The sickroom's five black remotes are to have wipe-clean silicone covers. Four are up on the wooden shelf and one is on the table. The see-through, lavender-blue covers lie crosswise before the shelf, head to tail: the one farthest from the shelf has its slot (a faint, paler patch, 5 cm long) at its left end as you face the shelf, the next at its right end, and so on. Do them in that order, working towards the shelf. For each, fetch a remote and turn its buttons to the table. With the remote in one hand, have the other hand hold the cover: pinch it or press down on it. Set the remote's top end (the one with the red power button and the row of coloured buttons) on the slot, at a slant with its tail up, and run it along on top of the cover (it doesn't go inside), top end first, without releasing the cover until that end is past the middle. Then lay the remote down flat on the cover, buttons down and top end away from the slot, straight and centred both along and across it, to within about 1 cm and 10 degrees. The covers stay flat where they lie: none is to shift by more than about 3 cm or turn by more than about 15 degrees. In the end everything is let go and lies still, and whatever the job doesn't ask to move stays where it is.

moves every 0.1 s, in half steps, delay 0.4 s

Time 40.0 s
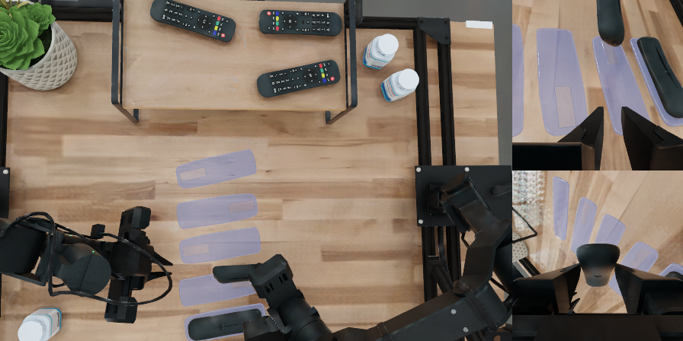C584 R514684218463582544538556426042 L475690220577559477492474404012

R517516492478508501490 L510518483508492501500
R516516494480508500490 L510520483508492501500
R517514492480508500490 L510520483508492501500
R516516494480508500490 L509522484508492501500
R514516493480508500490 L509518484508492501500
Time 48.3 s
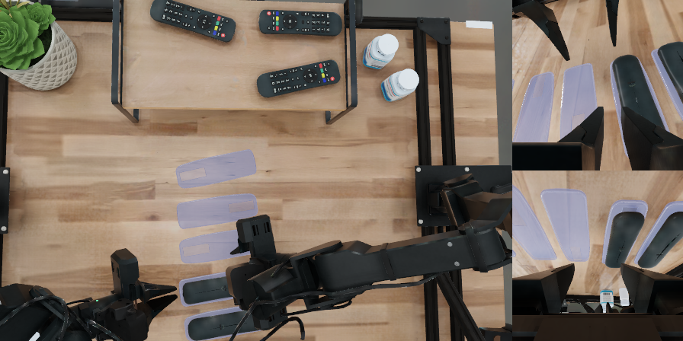C584 R503693220446583488519498402058 L478685212588545517503531405012

R511468540499496502509 L503468523534510483500
R511466540499496502509 L504468521533512484500
R510468542499496502505 L505470524533512484500
R512468543500494500500 L505468524536512483500
R511466540 L504468521534512483500
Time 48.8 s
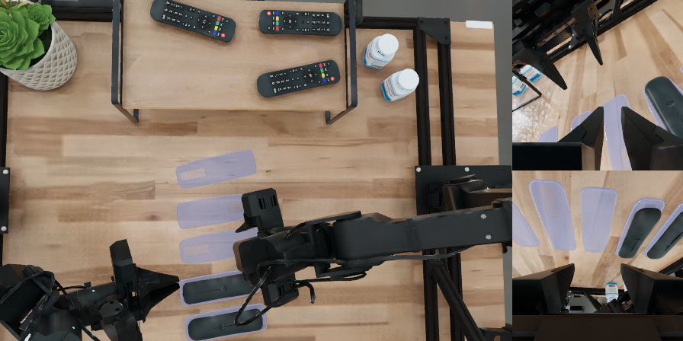C584 R506685231446583486522498402061 L479677218595525517500558418012

R511466540501496503500 L503470519536514483500
R510466542 L502470521533512484540
R511468540499496502500 L504468520536512483540
R510466542499496502500 L504470521536512483540
R511466540499494502500 L503470519536512483536
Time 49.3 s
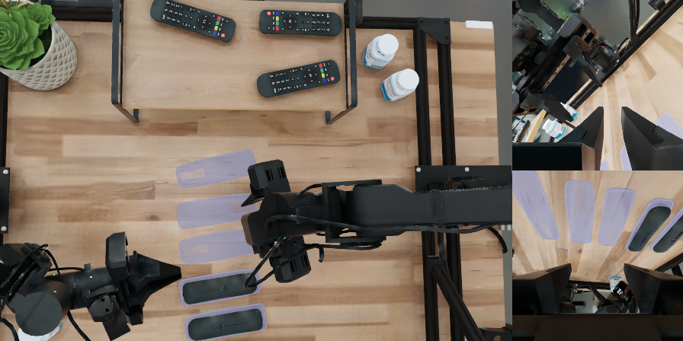C584 R508677240445582484525498403066 L481669223599509512501577436012

R509464539 L503472519535512485524
R511466540500496500500 L503470519533512484511
R510464542499496502500 L502472521536512483500
R509466539499494502500 L503470519536512483500
R508466541 L503470519536512483500
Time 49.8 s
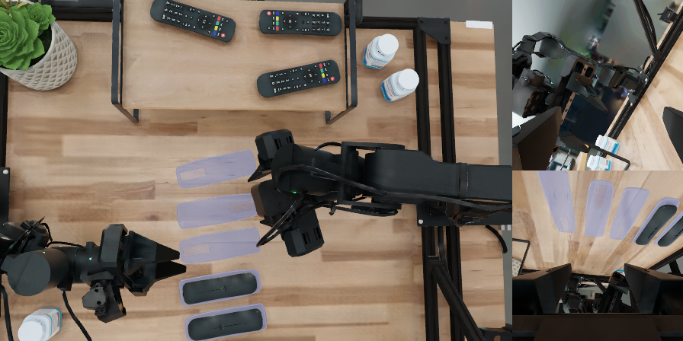C584 R510669251445581482528498404066 L482662228600493500506592461073

R510466542501496503500 L503472519535512485500
R511468540 L503470519536512483500
R511468540500494500500 L503472517535512485500
R509468539 L503472517533512484500
R509468539499496502500 L503472517533512484500
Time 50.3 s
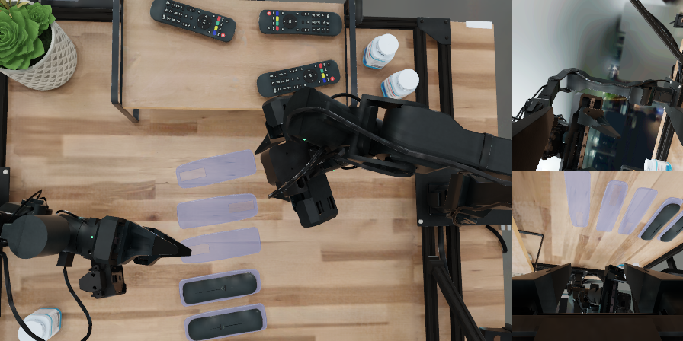C584 R513660261444581479531497405066 L483655232597482484516598488079

R507476529 L503478512525510487500
R504484520 L502486510519506493500
R502488514500498500500 L500490504513506495500
R503490512 L500492504511504496500
R501494507 L500494500506502496500
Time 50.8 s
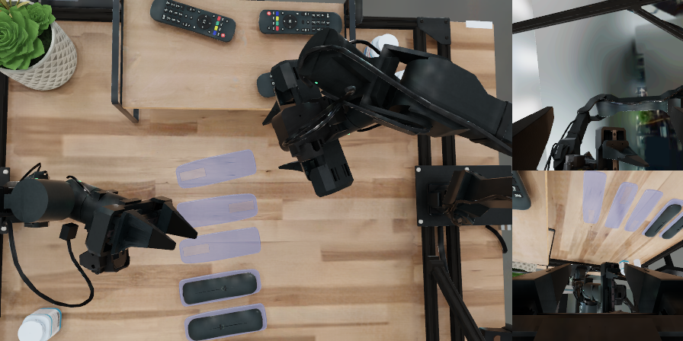C584 R515652271444580478534498406066 L484647237591476467530595512079

hold
hold
hold
hold
hold
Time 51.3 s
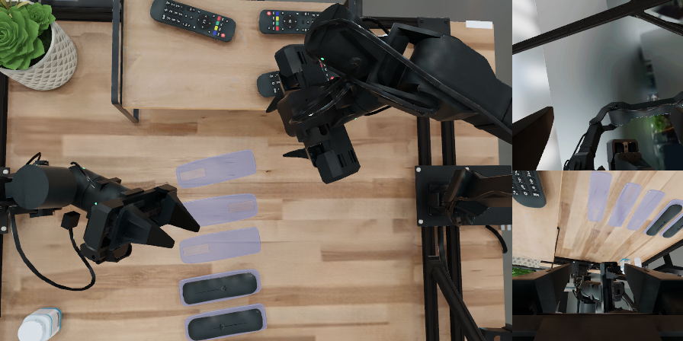C584 R516649274444580477535498407066 L484645238589475462534592519079

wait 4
R497506525501504498500
R491522584503516493500
R495542658506532487500
R512560707506542483500
R535570718506542483500
R549566687503536484500
R542546622503524488500
R520518548500510496500
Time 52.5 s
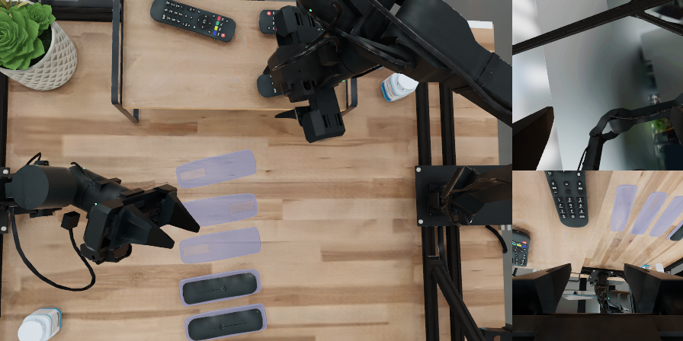C584 R516657302447584489517498401066 L484645238589475462534592519079

R502502510
hold
hold
hold
hold
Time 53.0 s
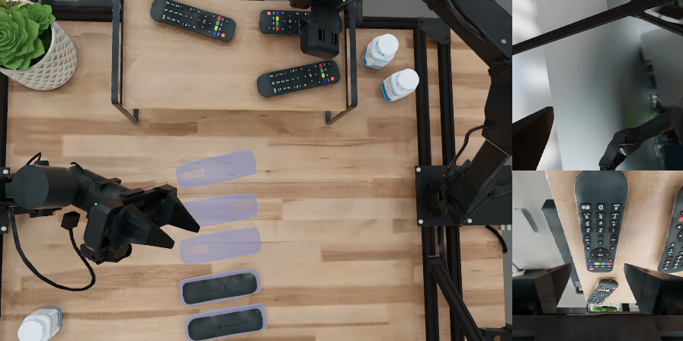C584 R523667328454589499499499400066 L484645238589475462534592519079

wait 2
R500506500
R499518497
R496520498
R496522498
R496522498
R496524498
R496516500
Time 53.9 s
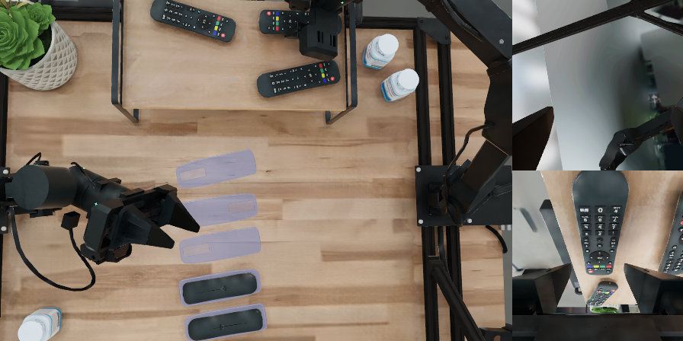C584 R523669328453588499499498400066 L484645238589475462534592519079

R500512500
R500508500
R501506498
R500502500500500500460
R500500500500500500460
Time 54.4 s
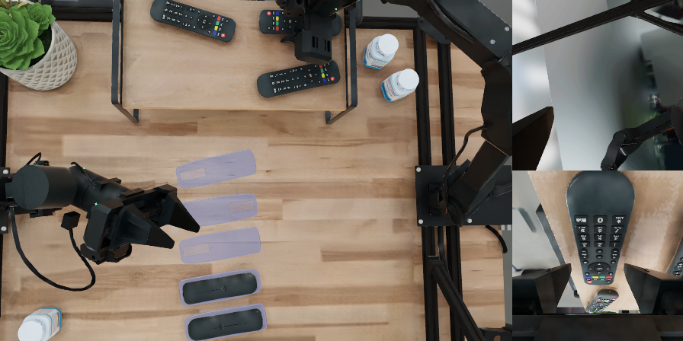C584 R522674328453588499499499400066 L484645238589475462534592519079

R500500500500500500460
R500500500500500500460
R500500500501500498460
R500502500501498498460
R503488499
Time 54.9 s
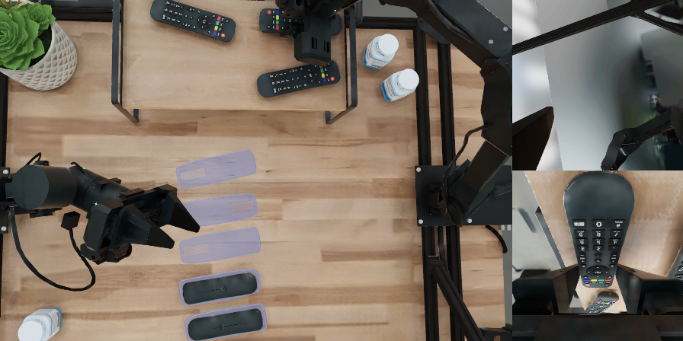C584 R522674328453588499499499400043 L484645238589475462534592519079

R504476500
R505462498
R509454500
R507454499
R506462501
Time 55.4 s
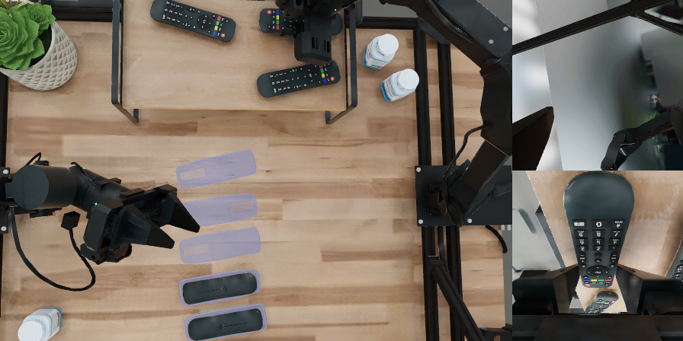C584 R523673328454589499500499400043 L484645238589475462534592519079

R503480499
R501494498
hold
hold
hold
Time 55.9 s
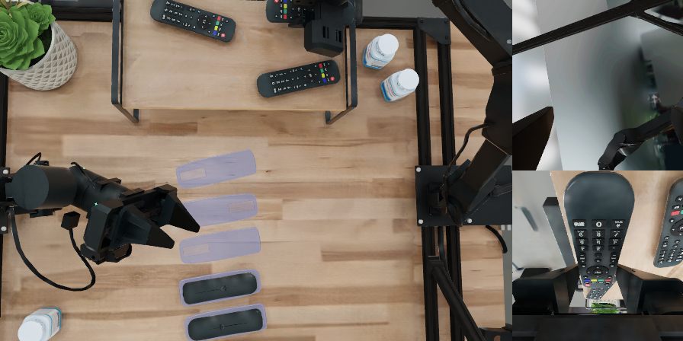C584 R524663328454589499500499400043 L484645238589475462534592519079

hold
R492500494503496503490
R469496475507482508490
R438488443515462516490
R413482410522442525490
R400478380529428533490
R397472350535418540490
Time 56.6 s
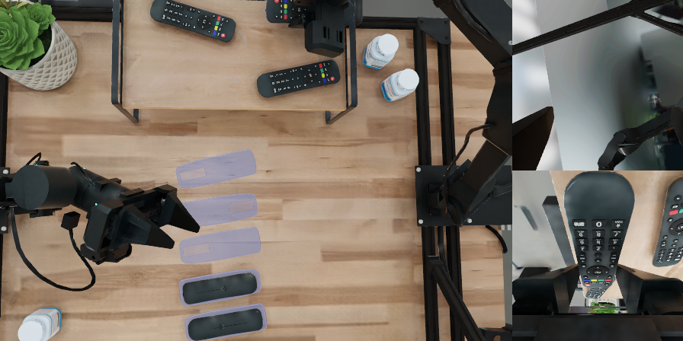C584 R523663327453588499502500400043 L484645238589475462534592519079

R404468325537410545490
R421464302539406550490
R442462289538404557490
R468460284536408560490
R494462289534412561490
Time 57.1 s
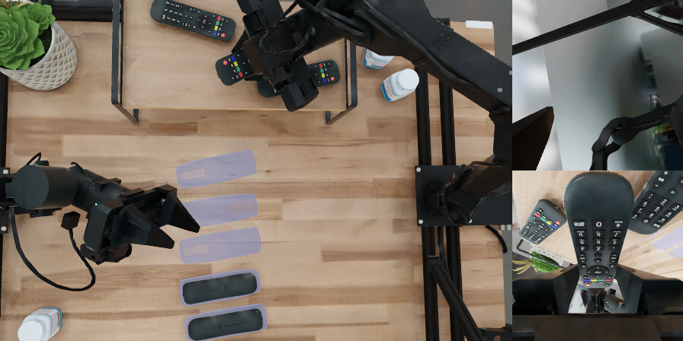C584 R498657293434573482557534425043 L484645238589475462534592519079

R518464304528420559490
R533470330522432554490
R540474362516444547490
R536482400512458536490
R525490441507476523490
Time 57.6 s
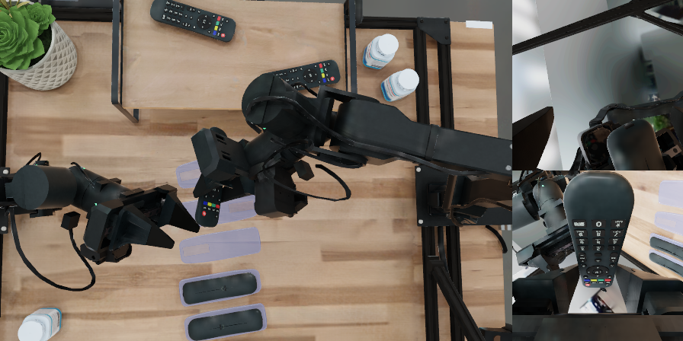C584 R492650246431550448563576489043 L484645238589475462534592519079

R511494476502490510490
R502498495
hold
hold
hold
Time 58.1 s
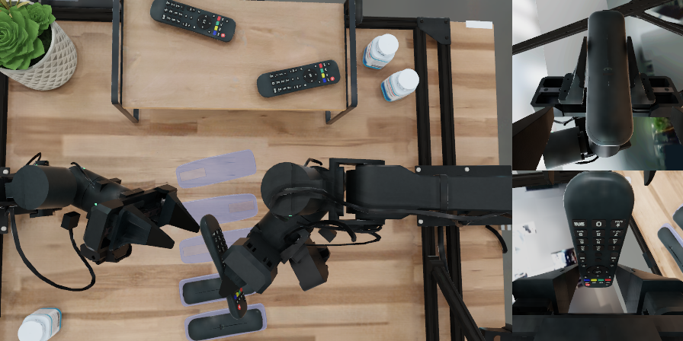C584 R500645219441536428535592518043 L484645238589475462534592519079

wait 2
L511496496
L519490491499500502500
L524490487
L521492488
L523490488499500502485
L525490489499500502485
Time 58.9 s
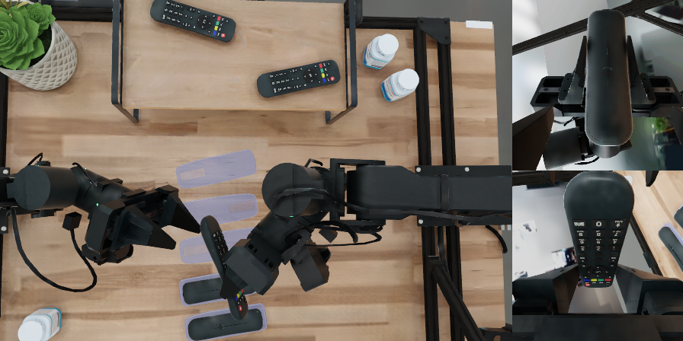C584 R500645219441536428535592518043 L486645237589475462534592519079

L525490487499500502491
L522492490
L522492490
L522492490
L514496493500500500460
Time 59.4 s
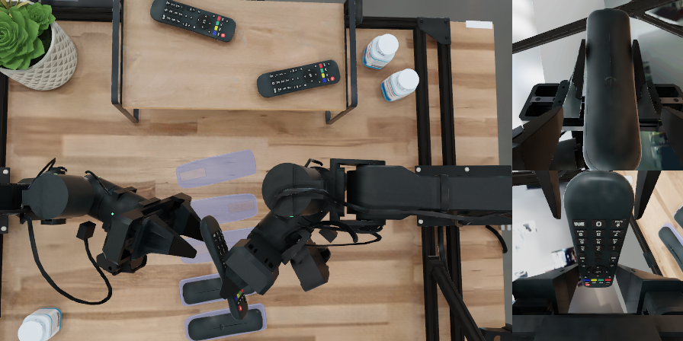C584 R500645219441536428535592518043 L492642234589476462532593519066

L505498498500500500460
L500500500500500500460
L498500499500500500460
L500500500500500500460
L500500500500500500460
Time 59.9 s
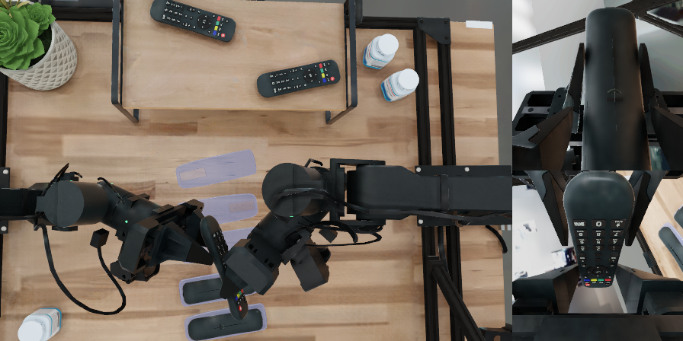C584 R500645219441536428534592518043 L496641232589477462532593519047

R500500500500500500520
R502500501500502500520
R500500500500500500518
hold
hold
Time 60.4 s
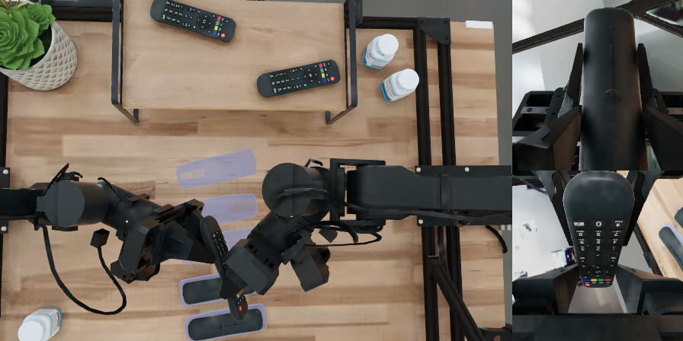C584 R500645219441536428534592518043 L496641232589477462532593519042

hold
hold
R506500507499502497500 L492506503494496504490
R513500515497504497500 L483516503485492509490
R516498518495506496500 L479520502482490511490
